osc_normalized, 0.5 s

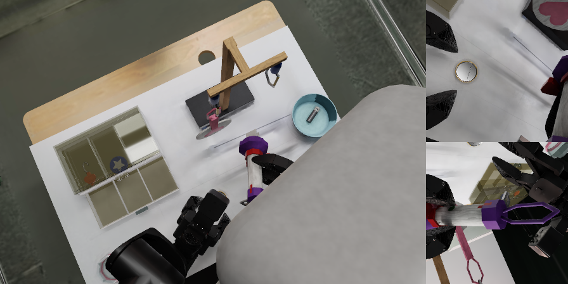R 208 -69 158, 72 67 -16, 40 -23 89, 30. L 165 61 48, 23 -41 -88, -87 -50 0, 60. Camera 157 65 1023, 16 -8 -98, -44 -90 0

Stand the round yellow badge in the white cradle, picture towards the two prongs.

[-0.135, -0.170, 0.191, -0.247, -0.529, -0.040, 1.00, -0.001, 0.002, 0.003, -0.003, -0.002, -0.001, -0.30]
